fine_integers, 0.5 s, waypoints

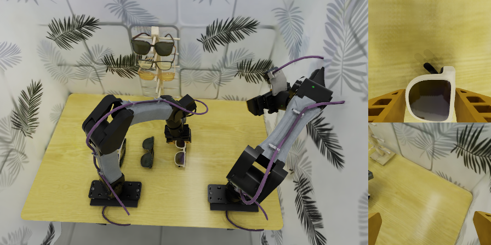R 269 -296 290, 66 39 -65, 51 -86 0, 92. L 209 -16 42, -9 -17 -98, 1 -99 17, 45. Camera -195 -49 871, 52 2 -86, 4 -100 0
26901,-29606,28978,-25715,-6988,-11904,9230,20939,-1606,4213,29713,40,-1308,4513

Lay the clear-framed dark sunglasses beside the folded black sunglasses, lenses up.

26904,-29596,28978,-25713,-6990,-11902,9300,20290,-991,3428,30056,-121,-1557,3518
